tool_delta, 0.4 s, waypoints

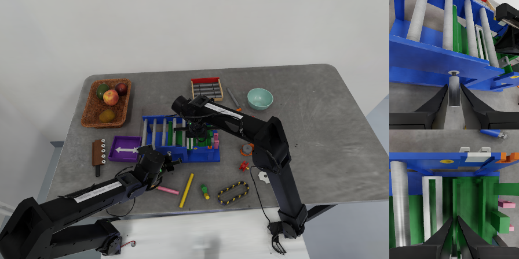R -2 770 498, 0 97 25, 100 -1 3, 5. L -111 763 392, 27 63 73, 91 -42 3, 14. Camera 865, -1 82 57, 100 1 0

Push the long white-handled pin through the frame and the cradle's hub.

R500500500500500500495 L508501504500501501486
